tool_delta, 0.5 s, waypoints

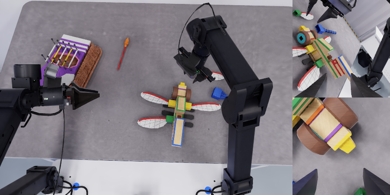R 170 733 403, -9 99 -13, -57 6 82, 49. L -150 585 261, 95 26 16, 30 -73 -61, 25. Camera 824, 0 92 39, 100 0 0

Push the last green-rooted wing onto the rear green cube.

R429525502489494556501 L503505498498501502499
